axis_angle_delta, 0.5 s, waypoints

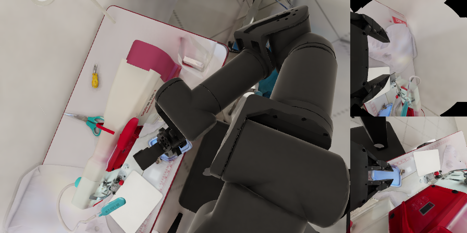R 228 -105 72, 22 39 -89, 88 -48 0, 29. L 272 332 214, 80 -22 -56, -26 -96 0, 108. Camera 96 -239 816, 18 3 -98, -90 -40 -18

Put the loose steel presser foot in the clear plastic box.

right position: 0.5 6.3 -1.4; rotation: -0.15 0.16 -0.98 3.0; gripper: 5.4
